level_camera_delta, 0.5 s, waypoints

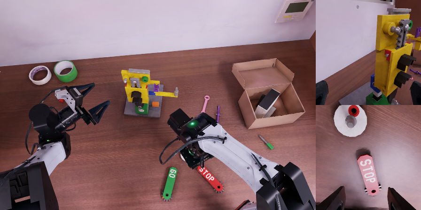R 125 812 223, 18 98 -2, 87 -15 47, 44. L -206 679 399, 76 -2 65, 65 -1 -76, 84. Camera 919, -2 88 47, 100 2 0

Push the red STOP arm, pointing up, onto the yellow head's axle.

R542542461465481497501 L500500500500500500501
